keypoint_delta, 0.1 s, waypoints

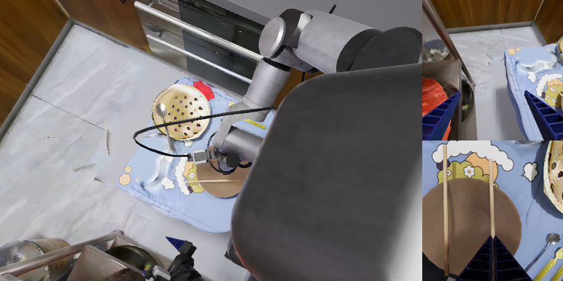R 34 1030 136, -18 98 -2, -15 -1 99, 5. L -147 888 -154, -66 60 45, 55 -1 83, 103. Camera 1093, 0 98 18, 100 0 0

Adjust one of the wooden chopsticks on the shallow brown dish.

R500513500499499504500499495
